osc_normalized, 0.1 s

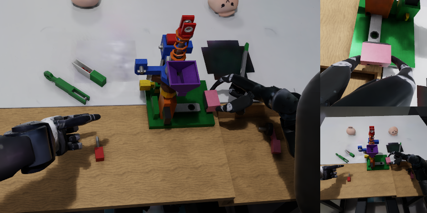R 525 -104 58, -3 66 -75, 99 14 9, 49, tips -3 88 170, -5 154 186, -16 93 120, -33 96 122, -55 97 120. L 417 216 157, 43 -88 -19, 49 41 -77, 45, tips -1 105 160, -1 173 167, 8 104 106, 27 105 107, 46 109 110. Camera 3 195 849, 53 -16 -83, -9 -99 13

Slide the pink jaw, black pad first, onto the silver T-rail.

[-0.003, 0.000, -0.012, 0.019, 0.004, -0.016, 1.00, 0.000, 0.000, 0.000, 0.000, 0.000, 0.000, 0.000, 0.000, 0.000, 0.000, 0.000, 0.000, 0.000, 0.000, 0.000, 0.000, 0.000, 0.000, 0.000, 0.000, 0.000, -0.13, 0.000, 0.000, 0.000, 0.000, 0.000, 0.000, 0.000, 0.000, 0.000, 0.000, 0.000, 0.000, 0.000, 0.000, 0.000]
